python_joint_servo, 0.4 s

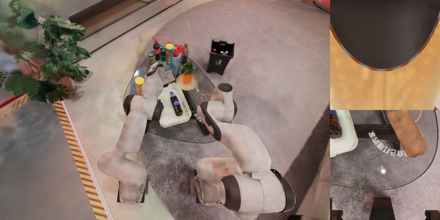R joints -1 -38 1 -160 -1 121 45, 321 -256 299, -3 -2 -100, -1 -100 2, 78. L joints -21 57 7 -74 51 95 -88, 677 225 111, -8 89 -46, 100 9 0, 67. Camera -172 32 1251, 49 0 -87, 1 -100 0
right.servo_j([-0.010, -0.660, 0.013, -2.794, -0.019, 2.104, 0.794])
right.gripper.move(0.078)
left.servo_j([-0.365, 0.996, 0.119, -1.293, 0.888, 1.666, -1.540])
left.gripper.move(0.067)

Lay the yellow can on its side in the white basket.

left.servo_j([-0.360, 0.863, 0.105, -1.359, 0.886, 1.658, -1.399])
left.gripper.move(0.060)
